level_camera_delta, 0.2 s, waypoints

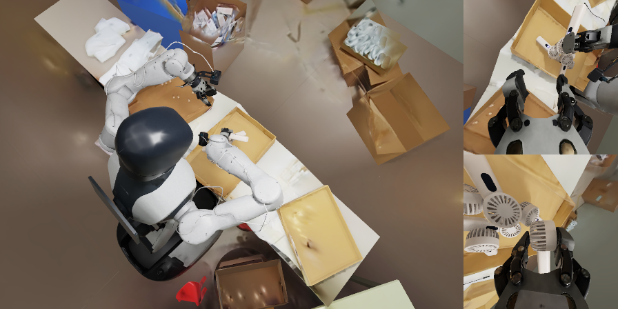R -24 1273 489, 15 83 54, 12 -56 82, 48. L -103 1168 640, 56 76 -33, -19 -27 -94, 59. Camera 1423, 0 96 29, 100 0 0

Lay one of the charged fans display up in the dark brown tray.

R489501504505484489482 L517501479496507503499
